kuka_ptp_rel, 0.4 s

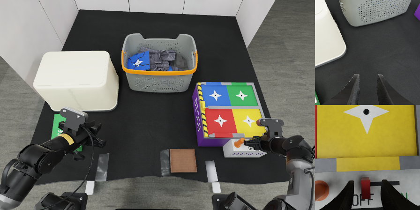R joints -39 72 -43 19 46 -49, 241 -424 145, 42 -1 -91, -1 -100 1, 31. L joints -20 50 -41 -6 36 4, 248 196 268, 70 -31 -65, -40 -92 0, 20. Camera -4 -7 857, 50 -2 -87, 1 -100 2

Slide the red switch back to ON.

R: PTP_REL {A1 -4.43, A2 2.54, A3 -2.30, A4 1.69, A5 1.09, A6 -5.28}
R: GRIP(30.0)
L: GRIP(19.8)
